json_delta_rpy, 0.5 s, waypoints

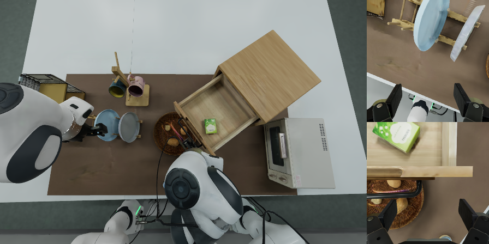R 426 -57 291, 12 -21 -97, -82 -58 3, 87. L 494 388 337, -13 20 -97, 27 -94 -23, 77. Camera 465 13 868, 16 -1 -99, -1 -100 1

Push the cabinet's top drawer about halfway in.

{"right": {"position": {"x": 36.8, "y": -52.4, "z": -6.4}, "rotation": {"roll": 0.2, "pitch": -1.2, "yaw": 0.6}}, "left": {"position": {"x": 43.7, "y": -65.5, "z": -35.4}, "rotation": {"roll": 26.5, "pitch": 3.3, "yaw": -13.1}, "grip": 0.62}}
